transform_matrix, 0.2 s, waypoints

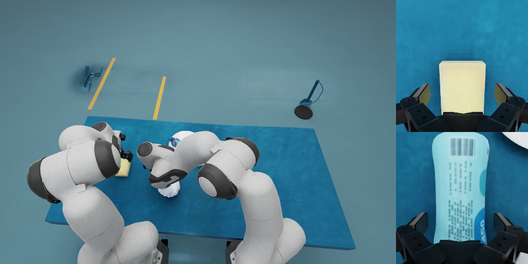R 417 213 37, 17 -2 -99, -8 -100 0, 85. L 463 428 56, 0 -1 -100, -1 -100 1, 85. Camera -84 -15 1134, 57 1 -82, 1 -100 -1
right matrix: 0.983 -0.083 0.166 0.417 -0.082 -0.997 -0.015 0.213 0.166 0.002 -0.986 0.037; gripper: 0.085
left matrix: 1.000 -0.014 0.005 0.463 -0.014 -1.000 -0.011 0.428 0.005 0.011 -1.000 0.056; gripper: 0.085

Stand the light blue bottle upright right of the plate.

right matrix: 0.982 -0.083 0.168 0.417 -0.082 -0.997 -0.012 0.214 0.168 -0.002 -0.986 0.035; gripper: 0.081
left matrix: 1.000 -0.015 0.001 0.461 -0.015 -1.000 -0.010 0.428 0.001 0.010 -1.000 0.089
